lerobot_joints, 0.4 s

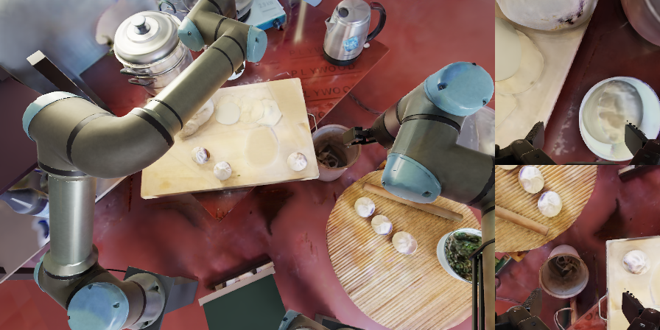R joints 76 -93 111 -117 -81 -24, 518 -250 224, 18 13 -97, -21 97 9, 88. L joints 72 -42 53 -104 -85 33, 824 199 119, 9 7 -99, 76 64 12, 87. Camera 181 -90 852, 34 19 -92, 22 -97 -12
{"right_j1.pos": 76.5, "right_j2.pos": -92.9, "right_j3.pos": 110.6, "right_j4.pos": -117.0, "right_j5.pos": -80.7, "right_j6.pos": -24.1, "right_grip.pos": 100, "left_j1.pos": 71.9, "left_j2.pos": -42.0, "left_j3.pos": 52.6, "left_j4.pos": -104.3, "left_j5.pos": -85.0, "left_j6.pos": 32.5, "left_grip.pos": 100}

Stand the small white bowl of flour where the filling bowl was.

{"right_j1.pos": 76.5, "right_j2.pos": -92.9, "right_j3.pos": 110.6, "right_j4.pos": -117.0, "right_j5.pos": -80.7, "right_j6.pos": -24.1, "right_grip.pos": 100, "left_j1.pos": 71.9, "left_j2.pos": -41.8, "left_j3.pos": 52.6, "left_j4.pos": -104.7, "left_j5.pos": -85.1, "left_j6.pos": 32.6, "left_grip.pos": 95}
